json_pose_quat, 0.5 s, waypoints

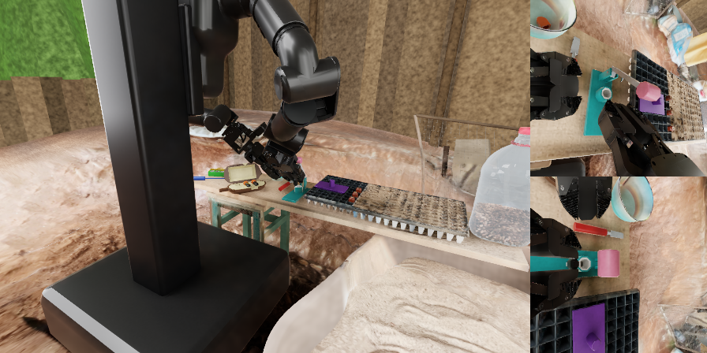R 263 -220 78, 71 -1 -71, -2 -100 0, 16. L 288 -131 75, 31 -67 -68, -95 -21 -23, 0. Camera -701 -649 447, 82 48 -32, 51 -86 0
{"right": {"position": [0.263, -0.220, 0.078], "rotation": [0.002, 0.923, -0.009, 0.384], "gripper": 0.016}, "left": {"position": [0.288, -0.131, 0.075], "rotation": [0.160, 0.684, -0.610, 0.367], "gripper": 0.000}}

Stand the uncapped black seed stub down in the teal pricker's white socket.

{"right": {"position": [0.263, -0.220, 0.077], "rotation": [0.003, 0.924, -0.010, 0.383], "gripper": 0.000}, "left": {"position": [0.238, -0.153, 0.057], "rotation": [0.194, 0.746, -0.479, 0.420]}}
